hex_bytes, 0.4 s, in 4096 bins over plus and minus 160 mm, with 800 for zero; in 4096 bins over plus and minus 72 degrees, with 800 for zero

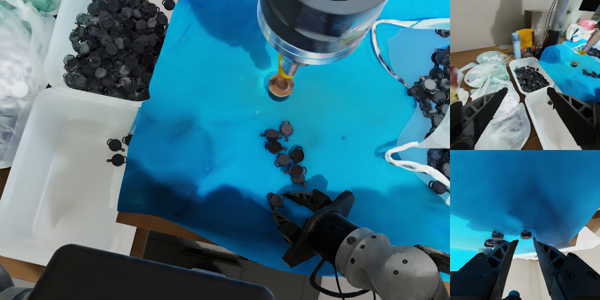R 98 720 75, -52 70 50, -71 -3 -70, 35. L -399 523 231, 47 59 66, 82 -2 -57, 82. Camera 740, 0 97 23, 100 0 0

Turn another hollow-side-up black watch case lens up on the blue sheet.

79180E76D8057FFA9B936800800800800800800000
